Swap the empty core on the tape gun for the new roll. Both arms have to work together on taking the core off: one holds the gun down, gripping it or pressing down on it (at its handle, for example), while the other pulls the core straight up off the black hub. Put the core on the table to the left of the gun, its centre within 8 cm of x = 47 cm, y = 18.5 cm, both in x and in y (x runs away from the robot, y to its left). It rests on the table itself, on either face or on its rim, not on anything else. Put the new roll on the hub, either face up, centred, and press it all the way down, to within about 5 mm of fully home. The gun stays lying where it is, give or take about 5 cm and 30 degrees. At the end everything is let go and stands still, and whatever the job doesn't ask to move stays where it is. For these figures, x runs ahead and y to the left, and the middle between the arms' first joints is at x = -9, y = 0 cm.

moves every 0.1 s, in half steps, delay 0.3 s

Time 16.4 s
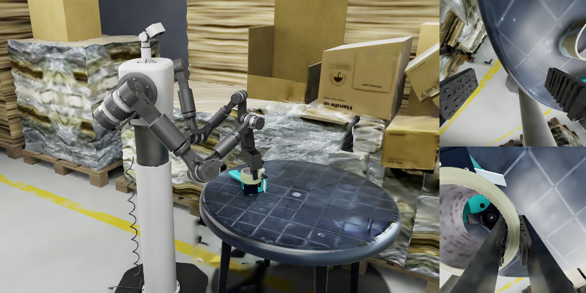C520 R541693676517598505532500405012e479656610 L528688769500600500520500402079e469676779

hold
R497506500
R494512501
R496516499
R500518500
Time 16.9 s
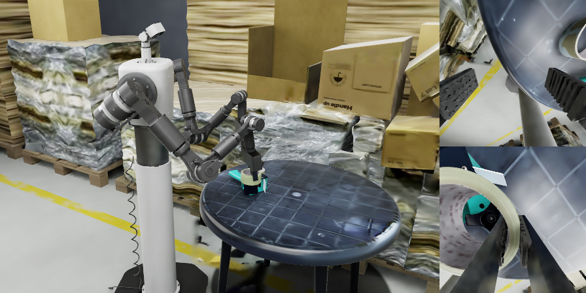C520 R541694676517598505532500405012e479657610 L528688769500600500520500402079e469676779

R500512500
hold
hold
hold
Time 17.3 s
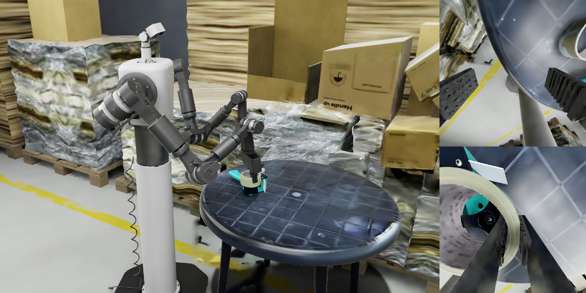C520 R540697676517598506532500405012e478658610 L528688769500600500520500402079e469676779

R500516500
R500532500
R498542499
R498546499
R496536499
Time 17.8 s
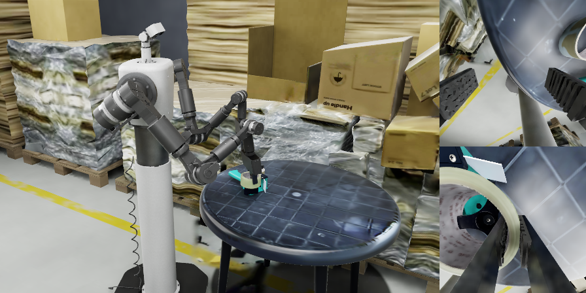C520 R541700676517598506532500405012e477659610 L528688769500600500520500402079e469676779

R496524499
R498518499
R500518500
R500510500
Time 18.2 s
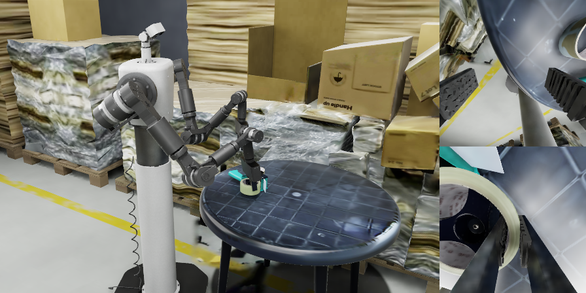C520 R540708676517598506532500405012e474661610 L528688769500600500520500402079e469676779

hold
hold
hold
R498502499500500500514
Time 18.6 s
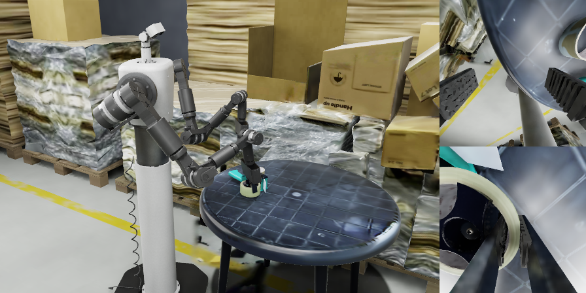C520 R541710676517598506532500405012e474662610 L528688769500600500520500402079e469676779

R500500500500500500509
hold
hold
R500482500
R500466500
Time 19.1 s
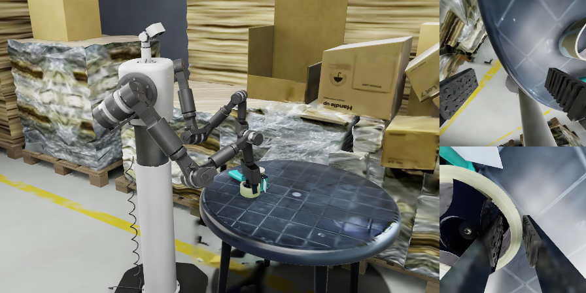C520 R540711676517598506532500405022e474662610 L528688769500600500520500402079e469676779

R503444500
R503426500
R492414497501500498540
R479406494501500498540
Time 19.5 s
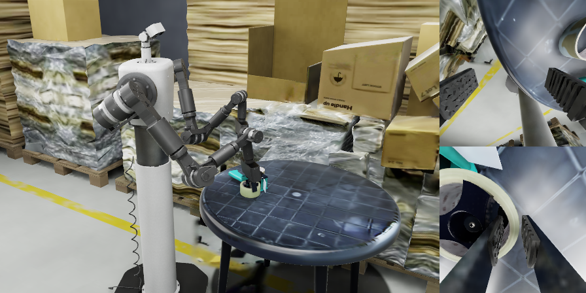C520 R540706675516599505532499405021e475661609 L528688769500600500520500402079e469676779

R484428495501500498540
R490454497501500498521
R494478498500500500506
R500494500
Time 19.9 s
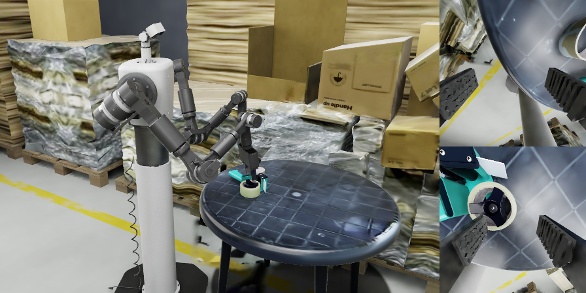C520 R537689675516599505532500405066e479657610 L528688769500600500520500402079e469676779

Re495506506
hold
hold
hold
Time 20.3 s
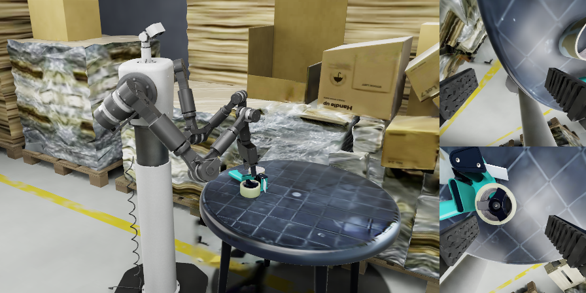C520 R536685674516598505532500405079e480655610 L528688769500600500520500402079e469676779

hold
hold
hold
hold
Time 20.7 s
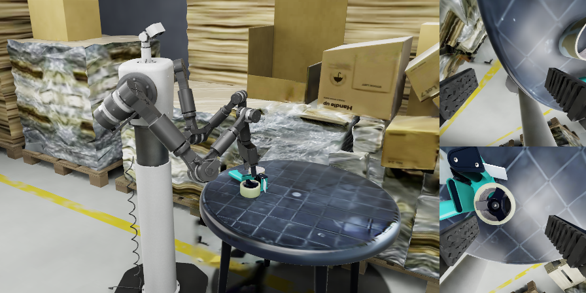C520 R536685674516599505532500405079e480656610 L528688769500600500520500402079e469676779

hold
hold
hold
hold
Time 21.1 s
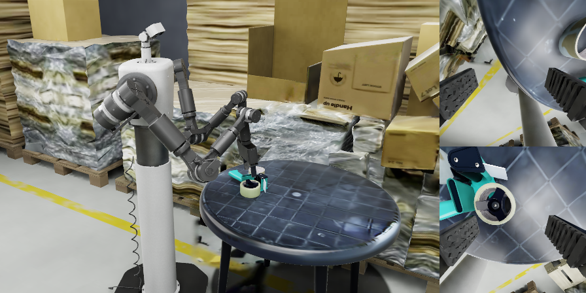C520 R536685674516599505532500405079e480656610 L528688769500600500520500402079e469676779

hold
hold
hold
hold
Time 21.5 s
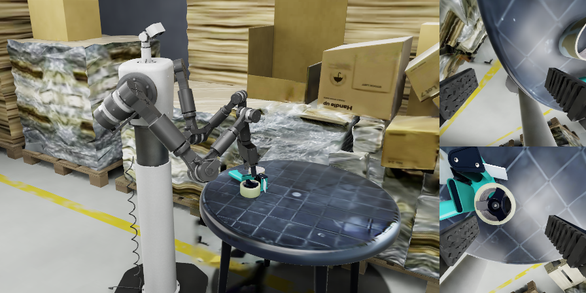C520 R536685674516599505532500405079e480656610 L528688769500600500520500402079e469676779

done
